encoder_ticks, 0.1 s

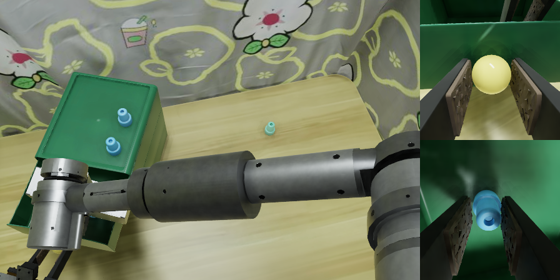R joints 34 128 -35 -34 -31 -52 101, 394 234 196, 18 14 -97, 39 90 21, 23. L joints 130 97 -62 -128 8 16 -7, 333 302 196, 81 -40 -42, -44 -90 0, 31. Camera 132 64 897, 45 -10 -89, -22 -98 0
2429,3506,1654,1660,1690,1455,3198,23,3532,3149,1340,592,2134,2228,1969,31

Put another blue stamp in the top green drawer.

2429,3506,1654,1661,1689,1456,3197,31,3532,3149,1340,592,2134,2228,1969,20
